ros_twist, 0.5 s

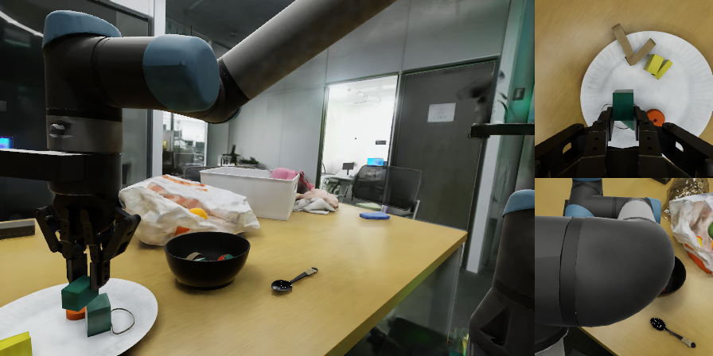R 469 383 100, 0 0 -100, 86 51 0, 22. Camera 95 492 276, 62 -77 -12, -77 -63 7

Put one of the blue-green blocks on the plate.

twist: {linear: {x: 0.002, y: -0.002, z: 0.000}, angular: {x: 0.00, y: 0.00, z: 0.00}}
gripper: {position: 0.000}
